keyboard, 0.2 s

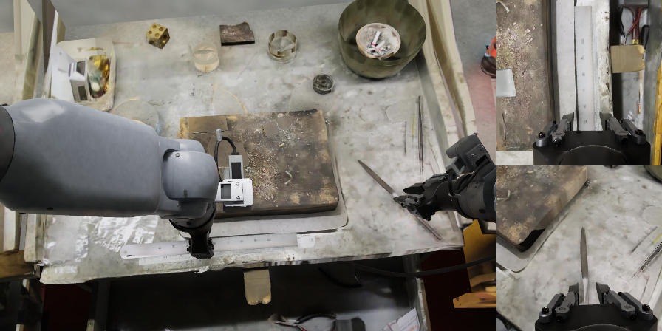R 256 825 323, -30 88 36, 77 0 63, 27. L -107 824 235, 0 100 0, 6 0 -100, 40. Camera 843, -4 90 43, 100 4 0

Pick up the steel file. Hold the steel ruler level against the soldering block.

R> f3 x1 L> f3
